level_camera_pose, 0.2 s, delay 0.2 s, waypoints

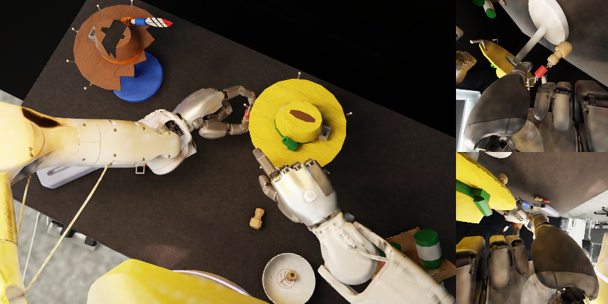R 67 753 139, -42 74 52, 12 62 -78, 37, tips -45 -71 196, -43 -119 200, -22 -78 100, -2 -81 93, 16 -87 81. L 48 840 274, 89 45 -9, 8 4 100, 37, tips -46 73 192, -44 122 197, -20 79 100, 0 81 94, 18 85 83. Camera 955, 0 98 22, 100 0 0
R517688285458574552512562422037t500500500i500500500m500500500r500500500l500500500 L512710319589545491508504600037t500500500i500500500m500500500r500500500l500500500

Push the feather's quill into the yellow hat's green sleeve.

R520686288458574552512562422045t500501500 L507709320589545490509504600039t500501500i500499500
